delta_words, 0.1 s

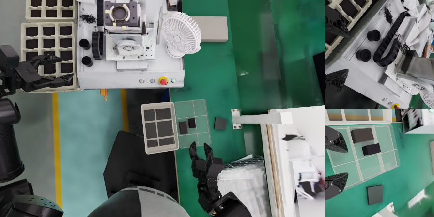R 228 823 -89, 10 75 65, 99 0 -15, 42. L -318 681 218, 58 67 46, 63 -1 -78, 68. Camera 884, 7 99 9, 100 -7 0

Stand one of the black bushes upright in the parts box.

R right 11 down 6 near 58 tipnear 2 cw 8 open 10 L right 52 down 7 away 27 tipnear 1 cw 2 tipleft 2 close 13
